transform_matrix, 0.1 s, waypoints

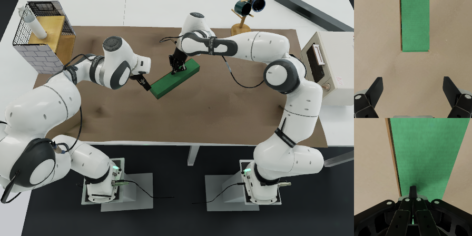R 522 49 67, -25 32 -91, -78 -63 -1, 0. L 386 194 171, 17 -15 -97, -78 -63 -4, 88. Camera -203 21 1079, 40 0 -92, 1 -100 0
right matrix: 0.576 -0.778 -0.249 0.522 -0.709 -0.628 0.322 0.049 -0.407 -0.009 -0.913 0.067; gripper: 0.000
left matrix: 0.603 -0.780 0.169 0.386 -0.766 -0.625 -0.153 0.194 0.225 -0.037 -0.974 0.171; gripper: 0.088

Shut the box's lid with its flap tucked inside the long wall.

right matrix: 0.576 -0.776 -0.256 0.521 -0.712 -0.630 0.309 0.047 -0.401 0.004 -0.916 0.054
left matrix: 0.600 -0.777 0.190 0.376 -0.763 -0.627 -0.157 0.203 0.241 -0.050 -0.969 0.174; gripper: 0.087
